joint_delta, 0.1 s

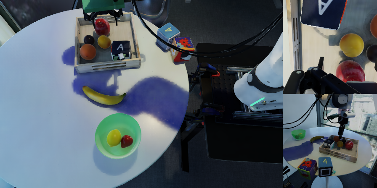R joints -6 29 -11 -95 7 124 56, 653 -184 124, 1 0 -100, 96 27 1, 88. Camera 465 406 676, 2 -45 -89, -100 -7 1

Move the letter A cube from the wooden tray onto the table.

R535434489394490536571501
